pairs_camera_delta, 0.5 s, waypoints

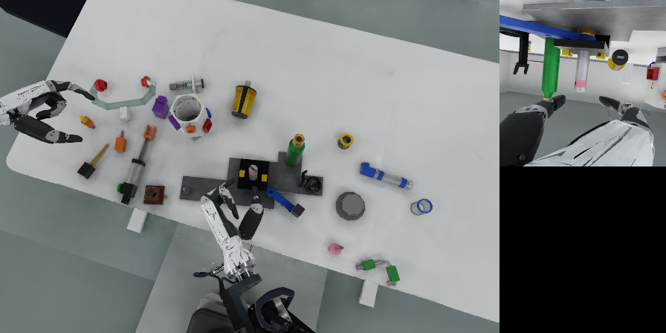R -14 39 680, 41 -77 49, -91 -34 23, 39, tips 0 98 197, -1 168 206, -11 117 143, -31 122 144, -48 129 144. L -312 -94 640, 93 23 29, 14 -94 31, 76, tips 25 82 197, 27 182 208, 31 119 145, 49 121 142, 66 128 140. Camera 760, -2 -27 -96

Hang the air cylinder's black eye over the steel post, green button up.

R: rotation rx=+0.0 ry=+0.1 rz=+0.0 grip=+7 thumb thumb_x=+0 thumb_y=+0 thumb_z=+0 index index_x=+0 index_y=+0 index_z=+0 | L: position x=+11 y=+63 z=+22 rotation rx=+16.0 ry=-13.0 rz=+28.2 grip=-33 thumb thumb_x=+1 thumb_y=+12 thumb_z=+1 index index_x=+1 index_y=-13 index_z=+0 ring ring_x=+0 ring_y=+0 ring_z=+0
